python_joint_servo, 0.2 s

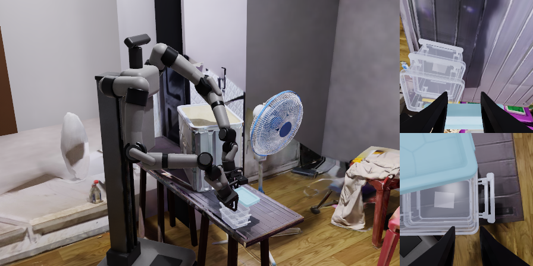R joints -2 22 -19 -101 -22 52 -48, 491 -128 108, 29 35 -89, 75 -67 -2, 26. L joints -56 10 -90 -61 -84 -30 -21, 450 10 120, 26 -15 -96, 45 89 -2, 35. Camera 890 -1583 993, -33 88 -34, 94 35 0
right.servo_j([-0.043, 0.386, -0.326, -1.759, -0.377, 0.913, -0.846])
right.gripper.move(0.026)
left.servo_j([-0.976, 0.181, -1.577, -1.063, -1.460, -0.525, -0.375])
left.gripper.move(0.035)

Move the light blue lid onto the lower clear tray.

right.servo_j([-0.049, 0.383, -0.324, -1.763, -0.375, 0.901, -0.846])
left.servo_j([-0.975, 0.172, -1.576, -1.050, -1.457, -0.549, -0.377])
left.gripper.move(0.030)
